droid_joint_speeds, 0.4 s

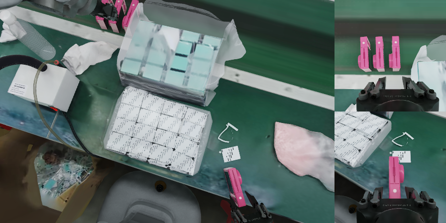R joints -125 49 43 136 20 -41 -14, 239 -234 58, 49 29 -82, 50 -86 0, 48. L joints -43 -44 108 -82 -142 30 -29, 637 307 163, 41 0 -91, 2 -100 0, 36. Camera 276 2 755, 21 7 -98, 31 -95 -1

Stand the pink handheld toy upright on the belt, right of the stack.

[0.01, 0.00, -0.01, 0.00, 0.00, -0.02, 0.00, 0.90, 0.00, 0.00, 0.00, 0.00, 0.00, 0.00, 0.00, 0.64]
